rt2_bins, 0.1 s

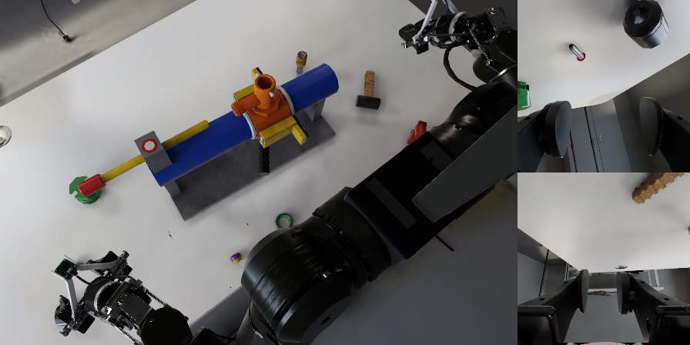R 313 -470 156, 76 -11 -64, 15 99 1, 35. L 249 456 112, 63 48 -61, -44 87 23, 64. Camera -6 206 852, 30 -21 -93, -58 -82 0

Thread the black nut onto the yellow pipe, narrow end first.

0 128 128 128 128 128 128 149 124 136 121 114 133 148 58
